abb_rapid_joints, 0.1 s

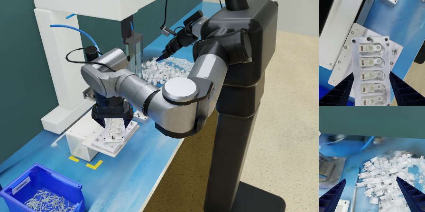R joints -10 -9 -6 -138 -14 88 -94, 434 -221 164, 78 12 -61, 17 -98 2, 103. L joints 16 82 27 -116 96 82 132, 284 384 176, 16 -27 -95, -86 -51 0, 71. Camera -213 960 798, 39 -71 -58, -88 -48 0
T_ROB_R: MoveAbsJ [-10.1,-8.5,-6.0,-137.6,-14.5,87.8,-93.7], vmax, fine, tool0;
T_ROB_R: g_MoveTo 103.4;
T_ROB_L: MoveAbsJ [16.0,81.7,27.0,-116.2,95.7,81.8,131.7], vmax, fine, tool0;
T_ROB_L: g_MoveTo 70.7;

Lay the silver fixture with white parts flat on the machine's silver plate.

T_ROB_L: MoveAbsJ [16.0,81.4,26.0,-116.0,95.0,81.1,131.9], vmax, fine, tool0;
T_ROB_L: g_MoveTo 54.6;
